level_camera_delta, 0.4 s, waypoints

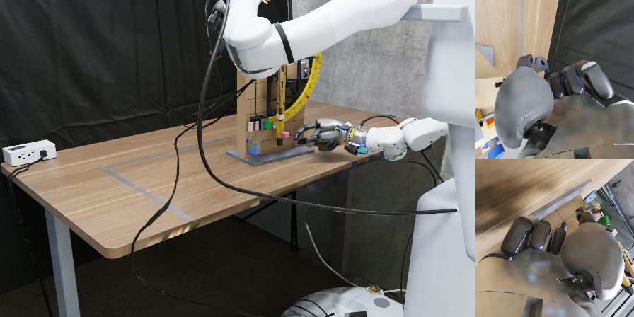R 192 432 1455, -83 54 -14, 17 0 -99, 29, tips -81 -144 223, -78 -180 224, -38 -138 130, -17 -140 127, 0 -149 119. L -68 162 1482, -59 81 4, -27 -23 94, 28, tips -55 152 218, -56 191 220, -22 149 125, -2 151 121, 15 158 110. Camera 496, 0 32 95, 100 0 0

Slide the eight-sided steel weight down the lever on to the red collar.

R500500500500500500502t500499500 L564397519488528549472t500499500i500500500l500500500
